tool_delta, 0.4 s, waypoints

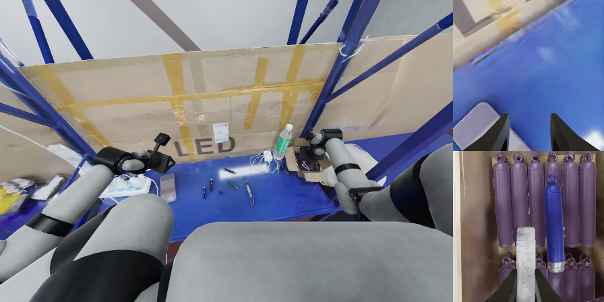R 413 590 508, 2 93 36, 100 2 -8, 11. L -245 477 395, 28 77 58, 91 -1 -42, 27. Base. Camera 652, 0 72 70, 100 1 0

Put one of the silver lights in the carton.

R506499516500501500489 L500500500500500500499 B500500500
